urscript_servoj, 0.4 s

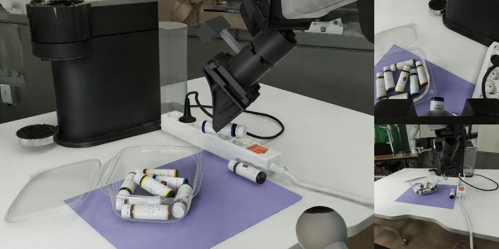R joints -20 139 120 -41 -33 -41, 547 -127 115, 58 37 -72, 52 -86 -3, 20. Camera -28 394 421, 74 -57 -37, -61 -79 0
servoj([-0.3522, 2.4240, 2.0909, -0.7157, -0.5826, -0.7224])
rq_move(187)

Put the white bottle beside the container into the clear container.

servoj([-0.2627, 2.3544, 2.0240, -0.6991, -0.6320, -0.7665])
rq_move(255)
